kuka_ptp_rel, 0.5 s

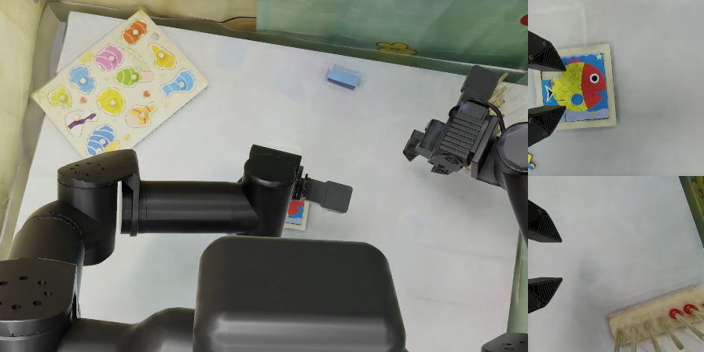R joints -19 -36 31 -83 -115 49 -71, 365 -251 122, 0 0 -100, -34 -94 0, 41. L joints -37 15 -91 -87 -13 67 -42, 270 16 40, 0 -1 -100, -99 13 0, 40. Camera 107 19 1331, 15 2 -99, 13 -99 0

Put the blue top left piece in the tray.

R: GRIP(41.6)
L: PTP_REL {A1 -0.76, A2 13.86, A3 -14.17, A4 -15.28, A5 -7.26, A6 -5.95, A7 1.93}
L: GRIP(41.8)
